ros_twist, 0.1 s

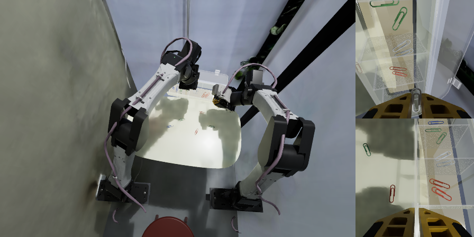R 403 -134 94, 23 70 -67, 97 -15 18, 2. L 460 -34 144, 33 -34 -88, 91 -13 39, 7. Camera 8 16 817, 38 2 -92, 7 -100 1

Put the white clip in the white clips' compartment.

right_twist: {linear: {x: 0.000, y: 0.000, z: 0.000}, angular: {x: 0.00, y: 0.00, z: 0.00}}
right_gripper: {position: 0.000}
left_twist: {linear: {x: -0.001, y: -0.037, z: -0.118}, angular: {x: 0.11, y: 0.22, z: -0.05}}
left_gripper: {position: 0.002}
